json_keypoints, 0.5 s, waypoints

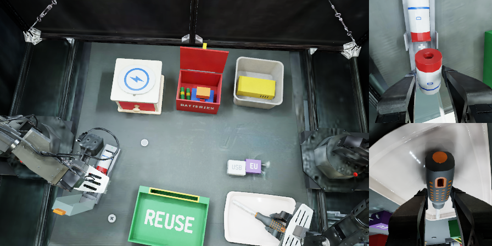R -201 -263 24, 17 34 -93, -87 49 2, 29. L -104 273 90, 4 -6 -100, -29 -96 4, 32. Camera -182 12 923, 30 0 -95, 4 -100 1
{"right": {"points": [-221.1, -303.3, 135.0, -179.6, -274.8, 23.3, -222.7, -250.7, 24.4]}, "left": {"points": [-108.6, 279.8, 209.9, -111.6, 248.0, 91.3, -96.3, 297.9, 89.0]}}

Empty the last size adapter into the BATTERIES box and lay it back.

{"right": {"points": [-219.0, -307.6, 132.8, -171.2, -280.8, 21.8, -225.1, -252.4, 22.2]}, "left": {"points": [-106.6, 280.0, 196.0, -102.2, 257.7, 76.5, -90.3, 295.6, 76.4]}}
